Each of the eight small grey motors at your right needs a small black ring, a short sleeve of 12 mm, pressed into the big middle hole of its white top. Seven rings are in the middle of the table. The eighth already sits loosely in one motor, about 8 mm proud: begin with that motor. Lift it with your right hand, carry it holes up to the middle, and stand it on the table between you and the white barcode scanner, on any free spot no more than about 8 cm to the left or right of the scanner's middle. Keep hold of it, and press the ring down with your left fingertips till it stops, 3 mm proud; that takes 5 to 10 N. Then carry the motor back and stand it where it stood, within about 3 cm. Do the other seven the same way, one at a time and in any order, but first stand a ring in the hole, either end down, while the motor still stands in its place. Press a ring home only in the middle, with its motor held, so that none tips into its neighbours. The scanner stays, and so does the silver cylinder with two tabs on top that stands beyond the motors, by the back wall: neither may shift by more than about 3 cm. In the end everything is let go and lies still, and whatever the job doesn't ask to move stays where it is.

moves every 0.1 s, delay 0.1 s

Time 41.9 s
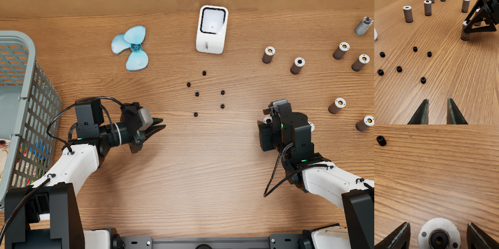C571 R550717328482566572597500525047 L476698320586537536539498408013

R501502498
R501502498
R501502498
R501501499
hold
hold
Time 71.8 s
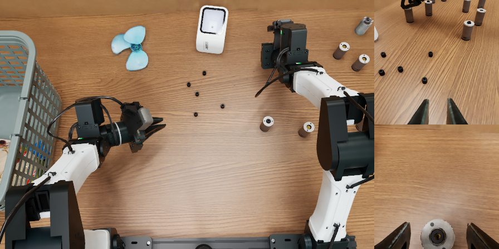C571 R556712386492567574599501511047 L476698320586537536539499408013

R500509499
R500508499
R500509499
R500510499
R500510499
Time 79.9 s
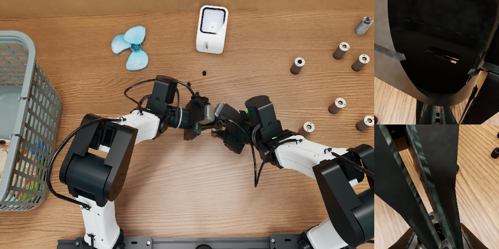C571 R513717324434567536547499588030 L515711324593536496497498400002

L496517498498499502500
L495516498498498503500
L495516498498498503500
L495516498498498504500
L495516498498498504500
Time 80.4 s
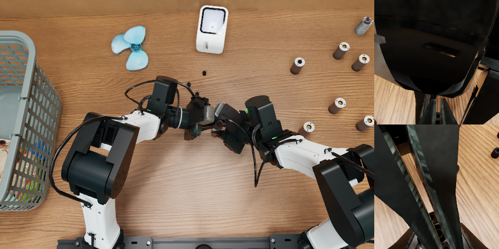C571 R513717324434567536547499588030 L515711324594534495495499400002

L495516498498498504500
L495516498498498504500
L496514498498498504500
L497512498498498503500
L497511498498498503500
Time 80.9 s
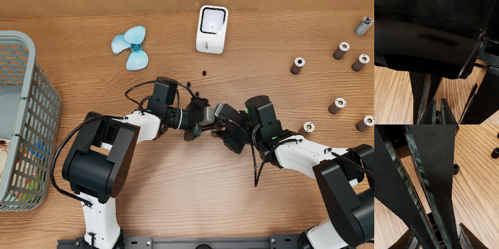C571 R513717324434567536547499588030 L515712323594534495495499400002

L497511498498498503500
L497511498498498503500
L497511498498498503500
L499498499497498503507
L502488499497498504507
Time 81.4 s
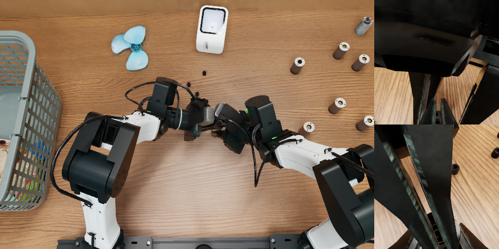C571 R513717324434567536547499588030 L515712323594533495495500400003

L502483501498498503505
R500498501 L496478504501498502507
R501496502 L493474505502499500507
R501495503 L491471505504500499500
R501493505502502500490 L493468505506502496500
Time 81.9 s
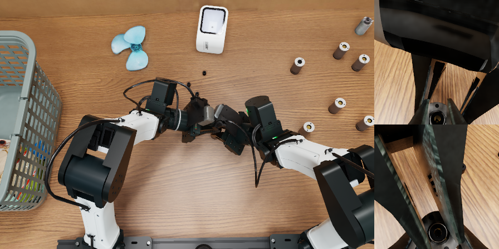C571 R513717322433567533545501589030 L513713322591540496499491400013

R501493507503503499490 L495465506508503495500
R501492507503503499490 L497463508509503494500
R502491508503503499490 L498461509510503493500
R501490509504503500490 L499459509511503493500
R501489509504503500490 L498457511511503492500
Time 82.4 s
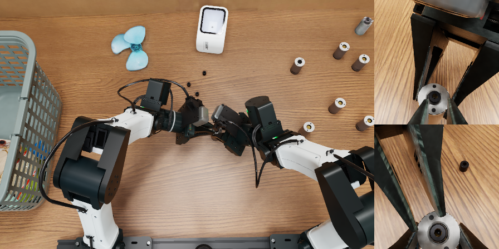C571 R513717322434568532545502589030 L509713320590543494500486401013

R500489509504503500490 L500457513512503492500
R500489509504502500490 L503456514513503491500
R500489509505502500490 L506456514513503491500
R499489509505502501490 L506457513513503491500
R499489510505502501490 L506457513512503491500
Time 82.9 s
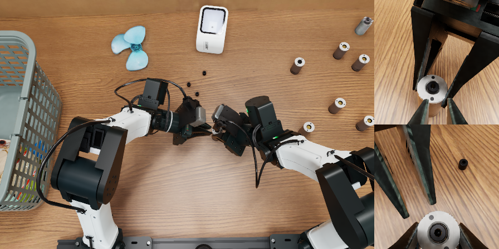C571 R514717322435569532546502589030 L507713320590544494500486401013

R499490508504501501490 L506457513512502491500
R498490507504501502490 L505462510510502492500
R497490506504500502490 L503476505506502494500
R497493504502500502490 L501490502502501497500
R498496502
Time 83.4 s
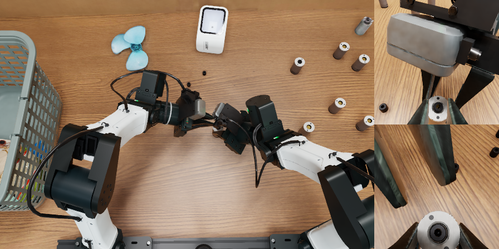C571 R514715323436568536548499588030 L509702323593537496497496400013

R498498502
R498498501
hold
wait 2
R501489503500501500490 L487498501
R504480506500503500490 L475495501
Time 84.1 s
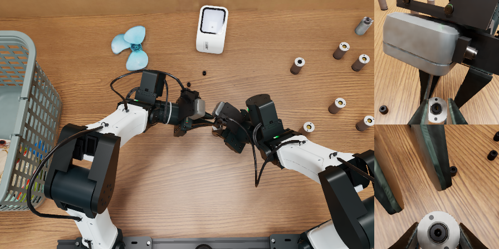C571 R514714324435567536548499588030 L508702323593537495497495400013

R511475517501507501490 L466492501502496500500
R518476527502511501490 L465488501507493499500
R525486533500515500490 L466489496505488499500
R528493533498516499490 L465497488500485499500
R529497534498517498490 L471504486495485500500
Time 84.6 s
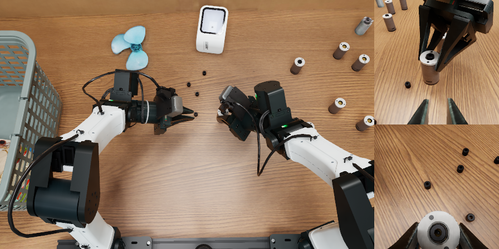C571 R518705332438565544557499582030 L494697326593536509508503400013

R530501535497518498490 L477508487492486500500
R530508534496519497490 L482510489491488501500
R531513533495519497490 L483511490491489501500
R532514534495520498490 L483511492492489501500
R533514535495521498490 L484510492493490501500
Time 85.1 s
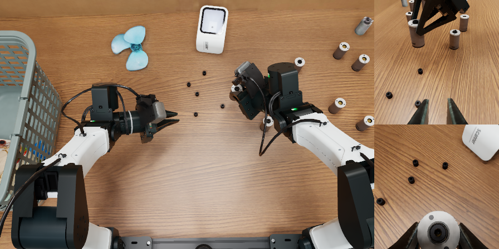C571 R527700346447564556571498570030 L485696323591535523523504403013

R533513535495521498490 L484511491492490501500
R532513536496521498490 L484511491493490501500
R533513536496521498490 L484511492493491501500
R534516535495522498490 L484511492493491501500
R535517534495522498490 L489512493494494501500
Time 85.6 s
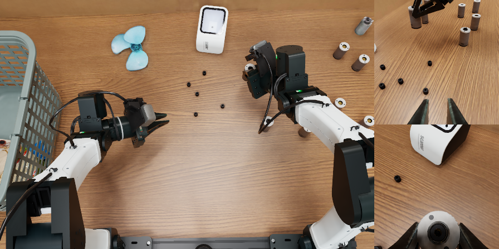C571 R537700362462564567587500549030 L478695322588534534535503406013

R535518534495521498490 L495513492493496501500
R535520533495520498490 L499513493494498501500
R535521533496520498490 L499513493494498501500
R533524530496518498490 L500513493494498501500
R530526526495517498490 L499513493494498501500
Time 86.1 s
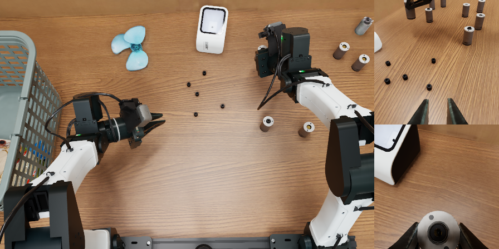C571 R547701377477564573596501529030 L476695322587535536537503407013

R525527519495514498490 L499510495495498501500
R521527514496512498490 L500506497496499500500
R517528509496510498490 L500504498497499500500
R515530507496509497490 L500502498
R513530504497507497490 L501502498
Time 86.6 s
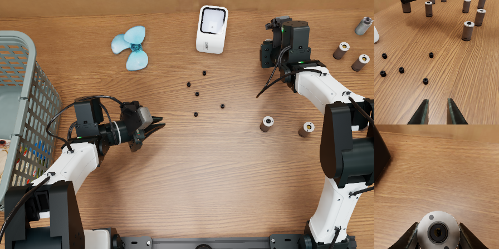C571 R553706384486566574599502516030 L476697321586537536539499408013

R512528502497505497490
R510527500497504497490
R510525498496504497490
R510526497496504497490
R509528496496504497490
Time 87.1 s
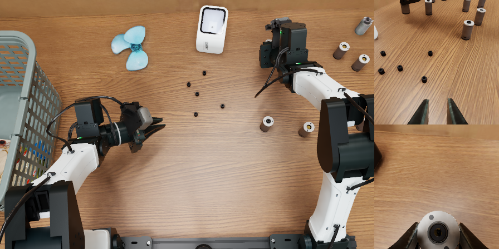C571 R553709386488565575599502514030 L476698320586537536539498408013

R509530496496503497490
R509533494495503497490
R509532493494503497490
R509530491494503497490
R509528491494503497490
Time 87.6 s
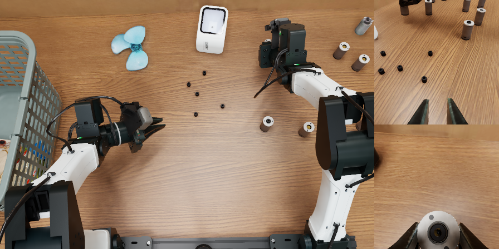C571 R553710387488564576599502514030 L476698320586537536539498408013

R509527491494503497490
R509528491494503497490
R509527491494503497490
R508525492494503498490
R507518493496502498490
R504509496
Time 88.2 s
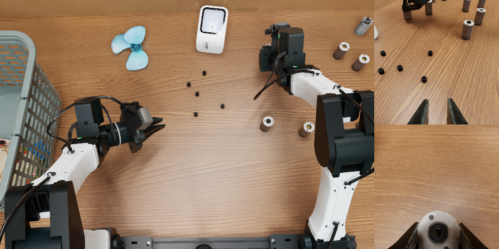C571 R555716386491567574599501512030 L476698320586537536539498408013

R501503498
hold
hold
R500500500500500500525
R499500500500500500525
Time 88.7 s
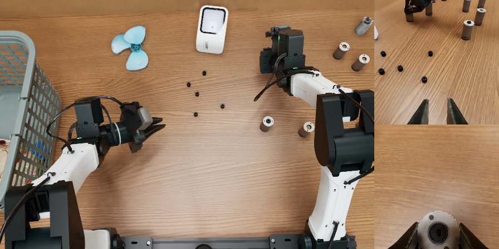C571 R556717385492568573599500511034 L476698320586537536539498408013

R499500499500500500515
hold
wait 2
R499486499
R499472499
R498456499501499501500
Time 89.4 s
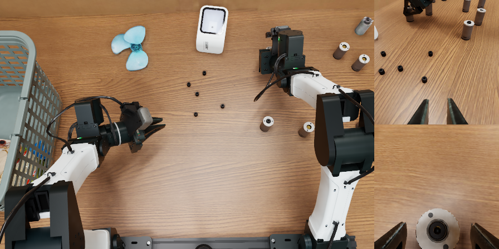C571 R556719384493570571599500511053 L476698320586537536539498408013

R496434505506498501500
R487427504510496501500
R479432498511494502500
R473453487508492502474
R465474476504490501474
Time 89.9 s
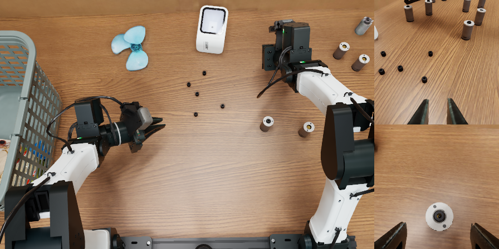C571 R556707381492570571599500511053 L476698320586537536539498408013

R463491470502489501488
R464495470502489501500
R466493471503489501500
R466489473504489501500
R465489473504488501500
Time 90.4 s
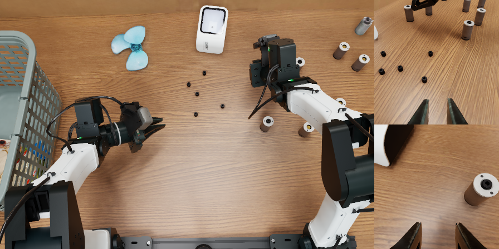C571 R545707370485570570598500521028 L476698320586537536539498408013

R465490472504488501500
R465492472504488501500
R465494471503489502500
R466495472503489502500
R466496472503489502500
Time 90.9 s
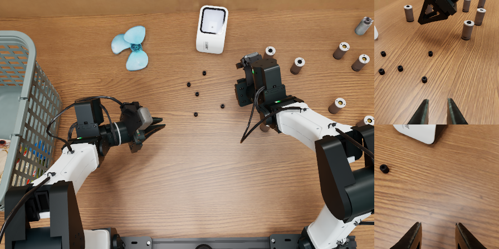C571 R532710357476569568594499534028 L476698320586537536539498408013

R471496476503491502500
R474495479503492502500
R480494484503494502500
R482493487503495502500
R484494490503496502500
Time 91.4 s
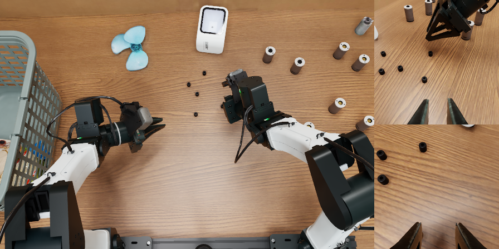C571 R523715347469569565590499543028 L476698320586537536539498408013

R486496492503496502500
R490499495502498502500
R493502497
R494505498
R495506497
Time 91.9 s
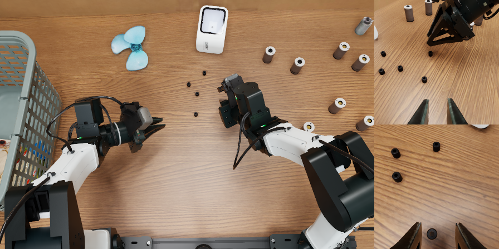C571 R520715345466566567589500546028 L476698320586537536539498408013

R496510496
R496510497
R496511497
R497511496
R497508496
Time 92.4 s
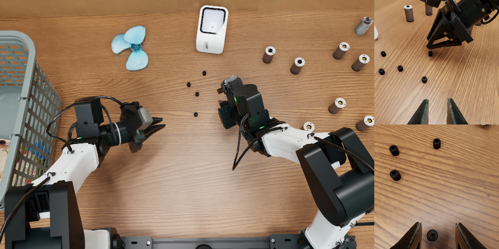C571 R520718345466566567589500545028 L476698320586537536539498408013

R496505497
R496503498
R496502498
R496502498
R496502498
R496501498
R498501499
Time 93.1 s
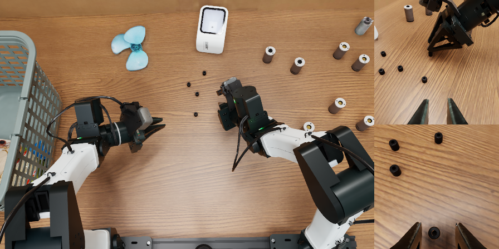C571 R520719345466567566589500546028 L476698320586537536539498408013

hold
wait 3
R499505501
R498510501
R498513500
R499512499499499499500
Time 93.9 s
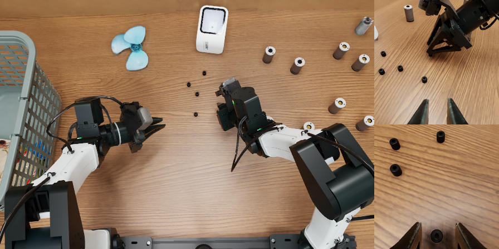C571 R519721345465566566589500546028 L476698320586537536539498408013

R500507499
R501504499
hold
hold
R501502499499499499479
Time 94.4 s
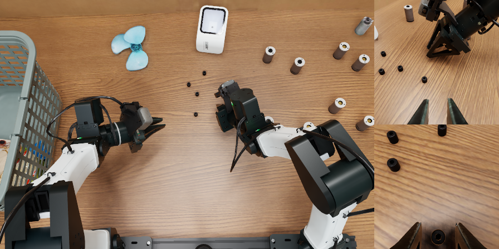C571 R519723345465567566589500546028 L476698320586537536539498408013

R501502499499500499479
R501502499499500499491
hold
hold
hold
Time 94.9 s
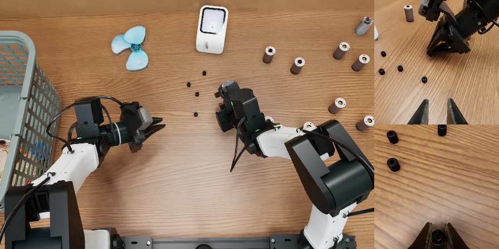C571 R519723345465567566589500546011 L476698320586537536539498408013

R501486499
R501471499
R505456499502503501490
R507444504506506503490
R515439506509509504504
R522443504509511504500
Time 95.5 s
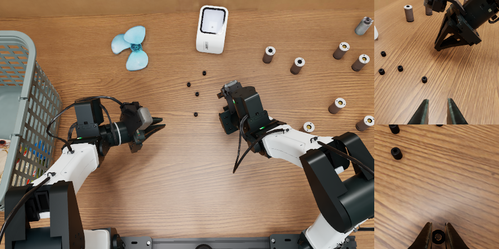C571 R522717340469573562589500545010 L476698320586537536539498408013

R530454499507512504500
R538466494505513503490
R542474492504514503490
R542476491505514502504
R542479490505514502500
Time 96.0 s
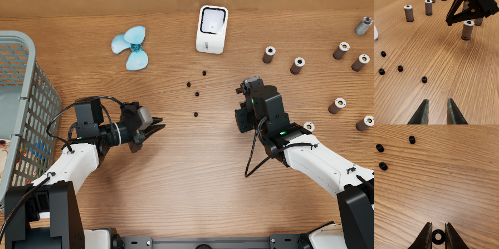C571 R534705337477570568594499533010 L476698320586537536539498408013

R542481490505514502500
R543484489505514502490
R543485489505514502504
R543486488504513502500
R543487488504513502500
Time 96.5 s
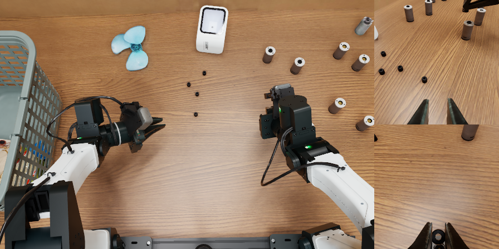C571 R551702331489568572599499516010 L476698320586537536539498408013

R542488488505512502490
R540490488505511501490
R535492488504508501504
R530493489503506501500
R522494492503504501500
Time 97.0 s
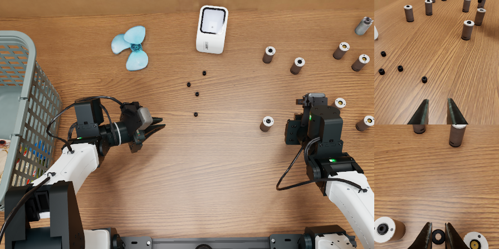C571 R568701326502567574600499498011 L476698320586537536539498408013

R517495494504502501490
R514497495504501501490
R513498496504501501504
R507499500505500500500
R503501502505499500490
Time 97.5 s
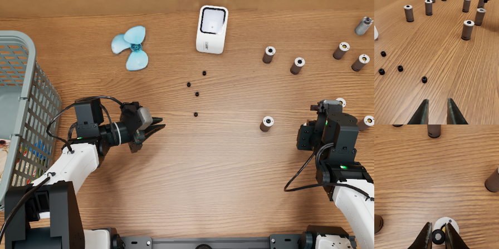C571 R575703323506568573600499493011 L476698320586537536539498408013

R501502502504499500490
R501502501502499501504
R501502501
R501502502503500501490
R501504502
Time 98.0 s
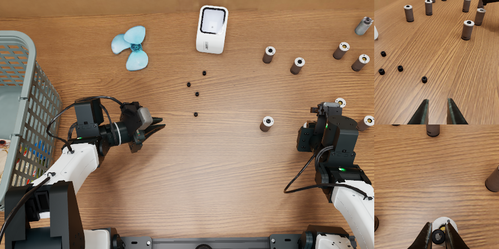C571 R576706323506567574600499493011 L476698320586537536539498408013

R501505501502500501504
hold
R501498502503500501490
R501495503503500500490
R501495502503500501504
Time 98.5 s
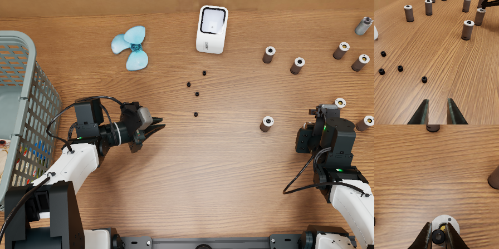C571 R576708323506567574600499493011 L476698320586537536539498408013

R501495502
R501495502503500501490
R500495502
R500496501502500500504
R500496501
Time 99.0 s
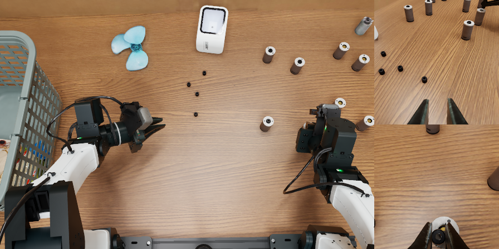C571 R576708323506566575600500493011 L476698320586537536539498408013

R500496501501500500490
R500497501
R500498501501500500504
hold
R500499501500500500490
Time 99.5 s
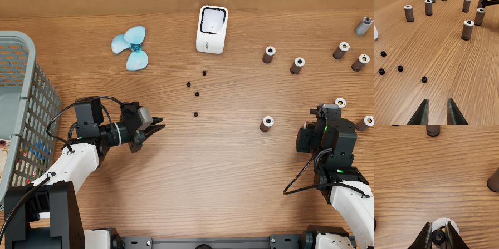C571 R576707323505565576600500493011 L476698320586537536539498408013

hold
R500500500500500500504
R502502501
R504504502500501500490
R504505502
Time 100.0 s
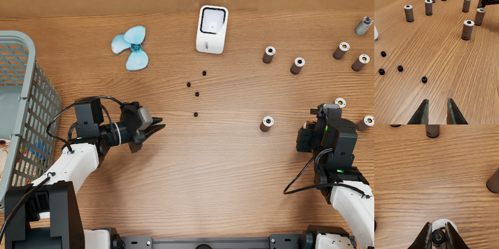C571 R576707323506565576600500493011 L476698320586537536539498408013

R503510501497501500504
R503512500496501500500
R502509500497501500490
R502505501
R501503501499500500504
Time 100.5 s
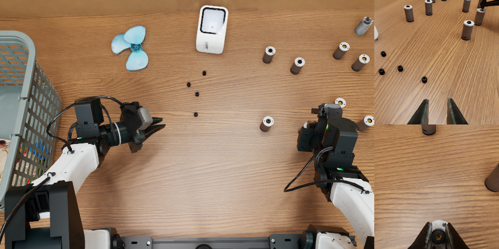C571 R578709324507565575600500491011 L476698320586537536539498408013

R501503501
R501503501499500500490
R500503501
R500502501500500500504
hold
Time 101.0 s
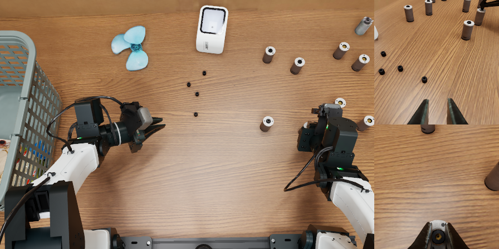C571 R578709324507566575600500491011 L476698320586537536539498408013

R500500500500500500490
hold
R500500500500500500504
R500503500499500500500
R499505500498500500490
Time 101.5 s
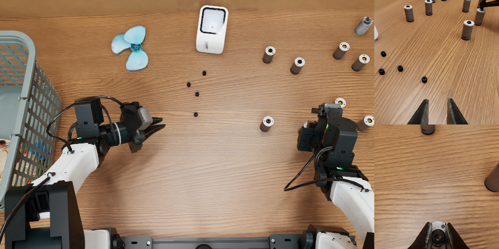C571 R578709324507566575600500491011 L476698320586537536539498408013

R500505500
R500503501499500500504
hold
R500500501500500500490
R500500501500500500537
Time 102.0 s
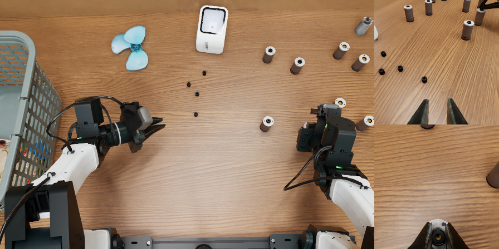C571 R578711324507567574600500491011 L476698320586537536539498408013

R500500501500500500538
R500500501500500500524
R500498501
R500498501
R500498501
R500502500
R499506499
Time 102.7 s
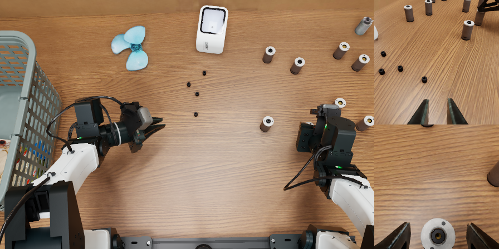C571 R578712324507568573600500491047 L476698320586537536539498408013

R499511497
R499516493
R499518490497500500500
R498518491497500500500
R498518491497500500500
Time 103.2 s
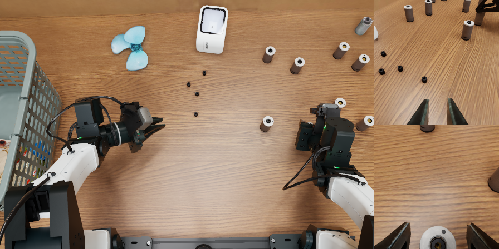C571 R578713325507565576600500491047 L476698320586537536539498408013

R499518491496500500500
R499515491496500500500
R499511492497500500500
R499509492
R499509492
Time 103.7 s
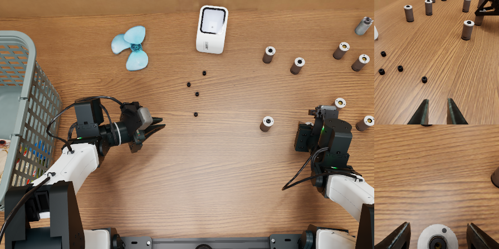C571 R578715325507565575600500491047 L476698320586537536539498408013

R499509491497500500500
R499509492497500500500
R499506494
R500504496
R500502498
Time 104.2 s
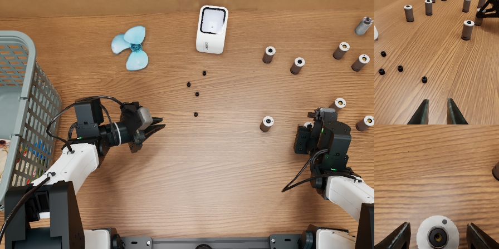C571 R578717324507567574600500491047 L476698320586537536539498408013

hold
hold
hold
R500500500500500500470
R500500499500500500470
R500500499500500500486
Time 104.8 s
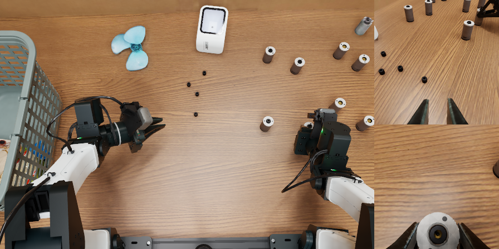C571 R578717323507567574600500491031 L476698320586537536539498408013

R500500500500500500489
R500500500500500500489
R500500499500500500489
R500485499
R500470499
R501469503
R499456514507495499490
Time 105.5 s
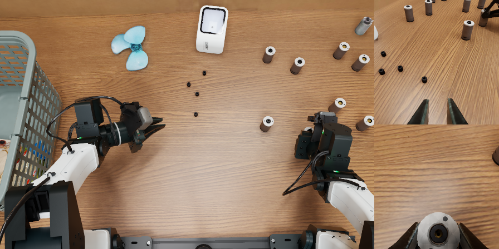C571 R577716319506572569600500491030 L476698320586537536539498408013

R496444518508490499490
R493438520510487499490
R486436522512484500490
R478440518510482500490
R469448515508480501490
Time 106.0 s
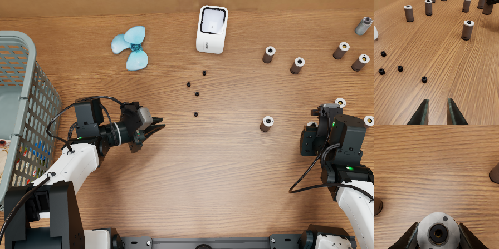C571 R576705319501573569600499500030 L476698320586537536539498408013

R462450515509479501490
R455457514509478501490
R452463513509478502490
R452469512508478502490
R451473511507478502490
